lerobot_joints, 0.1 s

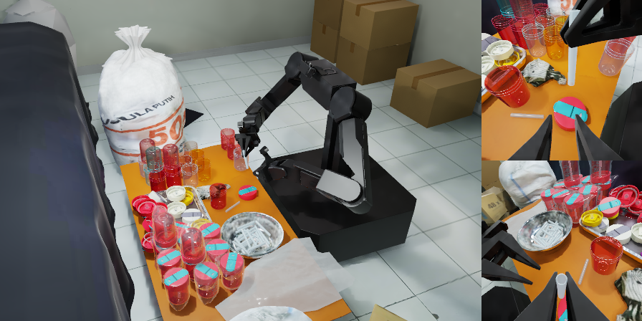R joints -22 32 49 -120 -51 -8 39, 360 -2 216, 47 79 -38, 78 -58 -24, 8. L joints 33 -52 -73 121 48 8 -22, 330 71 166, 44 -75 -50, -86 -51 0, 24. Camera 920 1478 1268, -28 -77 -56, -94 35 0
{"right_j1.pos": -21.5, "right_j2.pos": 31.7, "right_j3.pos": 48.6, "right_j4.pos": -120.1, "right_j5.pos": -50.7, "right_j6.pos": -8.3, "right_j7.pos": 38.7, "right_grip.pos": 8, "left_j1.pos": 33.3, "left_j2.pos": -51.9, "left_j3.pos": -72.6, "left_j4.pos": 121.3, "left_j5.pos": 48.0, "left_j6.pos": 7.8, "left_j7.pos": -22.3, "left_grip.pos": 24}

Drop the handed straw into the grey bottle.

{"right_j1.pos": -19.4, "right_j2.pos": 35.4, "right_j3.pos": 47.7, "right_j4.pos": -122.7, "right_j5.pos": -50.9, "right_j6.pos": -7.6, "right_j7.pos": 37.8, "right_grip.pos": 8, "left_j1.pos": 37.9, "left_j2.pos": -56.3, "left_j3.pos": -71.9, "left_j4.pos": 119.8, "left_j5.pos": 51.3, "left_j6.pos": 3.2, "left_j7.pos": -26.4, "left_grip.pos": 25}
